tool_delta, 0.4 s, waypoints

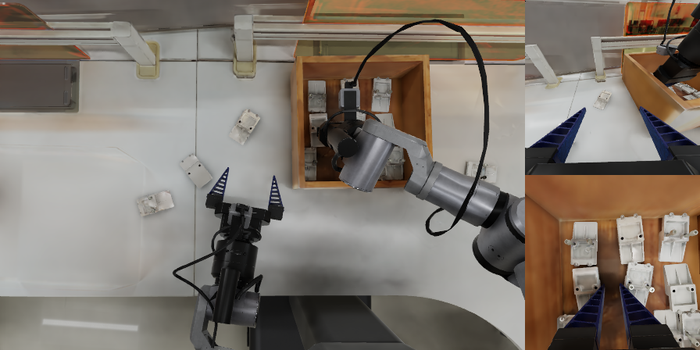R 207 922 165, -1 92 40, 100 0 2, 29. L -10 832 40, 17 27 95, 98 0 -17, 103. Camera 952, 2 100 5, 100 -2 0

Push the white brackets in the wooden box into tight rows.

R500505500500500500553
